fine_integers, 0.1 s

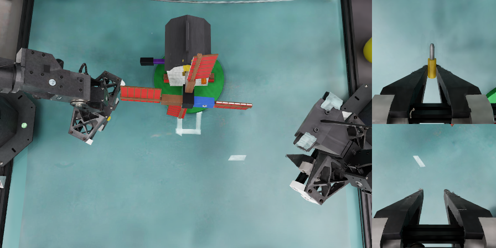R -81 -203 186, 27 39 -88, 82 -57 0, 26. L 15 192 49, 2 5 -100, 90 -44 0, 9. Camera -165 -11 786, 22 2 -98, 1 -100 -2
-8056,-20252,18575,-25159,-13167,-6368,2613,1476,19243,4861,-26384,-16409,-767,930

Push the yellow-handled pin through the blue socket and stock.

-8057,-20253,18598,-25167,-13149,-6387,2672,1498,19074,5045,-26424,-16477,-684,0
